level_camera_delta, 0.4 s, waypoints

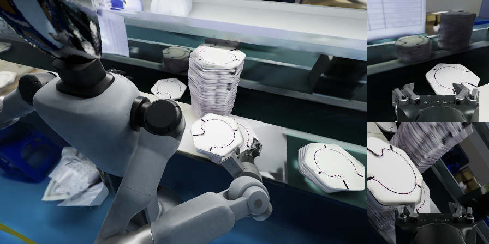R 250 589 402, 31 42 85, 67 -73 12, 74. L -355 644 969, 64 43 64, 71 0 -71, 85. Camera 833, 0 75 66, 100 0 0

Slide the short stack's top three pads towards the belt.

R437534465497481463498 L521552533493507508445
